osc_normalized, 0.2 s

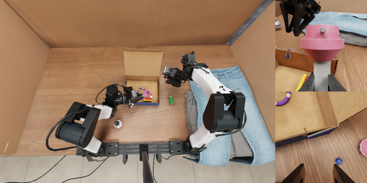R 395 -166 107, 22 46 -86, 94 -35 5, 30. L 281 0 135, 17 -97 -18, -98 -17 0, 16. Camera 43 25 826, 36 0 -93, -3 -100 -1

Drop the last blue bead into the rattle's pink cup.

[0.134, -0.142, -0.177, 0.021, -0.009, -0.190, 0.33, 0.000, 0.000, 0.000, 0.000, 0.000, 0.000, 1.00]
